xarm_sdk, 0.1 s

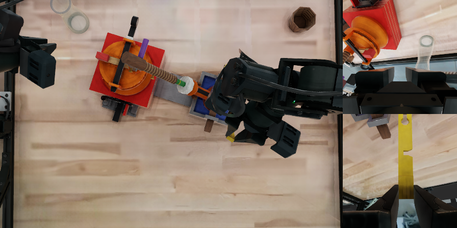R -21 -116 193, -43 36 -83, -55 -83 -8, 15. L 163 261 205, 39 -50 -78, 49 83 -28, 20. Camera -4 4 865, 4 1 -100, -1 -100 -1
right.set_servo_cartesian([-21.4, -115.9, 193.1, -174.5, 33.8, -30.6])
right.set_gripper_position(163)
left.set_servo_cartesian([162.8, 261.3, 204.5, -159.9, 34.3, 161.2])
left.set_gripper_position(211)

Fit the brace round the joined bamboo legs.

right.set_servo_cartesian([1.0, -58.3, 209.9, -155.4, 48.1, -10.1])
right.set_gripper_position(0)
left.set_servo_cartesian([162.7, 261.3, 204.4, -159.8, 34.4, 161.2])
left.set_gripper_position(219)
